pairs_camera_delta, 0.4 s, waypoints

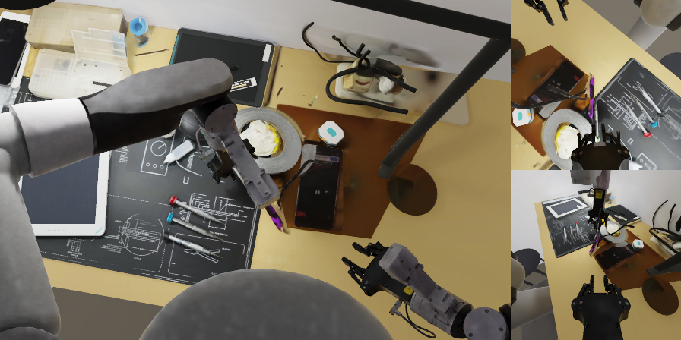R 176 153 1002, -64 -36 68, 62 -76 19, 24. L -36 1 1086, 15 43 89, -83 55 -13, 15. Camera 1096, 0 -23 -97

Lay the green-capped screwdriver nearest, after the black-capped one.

R: position x=+0 y=+0 z=+0 rotation rx=+0.0 ry=+0.1 rz=+0.0 grip=-1 | L: position x=+0 y=+4 z=+15 rotation rx=+0.0 ry=-0.1 rz=-0.5 grip=-1
